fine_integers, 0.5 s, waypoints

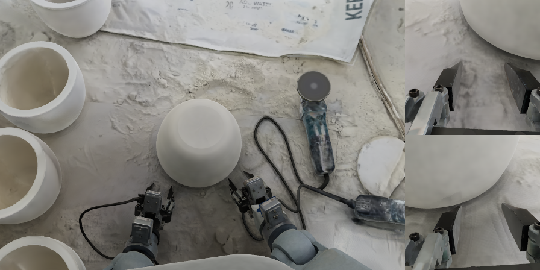R 372 -158 22, 75 24 -61, 31 -95 0, 46. L 374 47 21, 75 -24 -61, -31 -95 0, 46. Camera 94 -23 1201, 33 -5 -94, -14 -99 0
37248,-15791,2162,-26667,-4237,-13159,4573,37420,4745,2086,26729,-4222,13145,4631

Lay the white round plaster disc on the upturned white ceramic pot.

35635,-16698,1937,-26861,-4270,-12861,4024,35831,5633,1961,26950,-4276,12817,4086
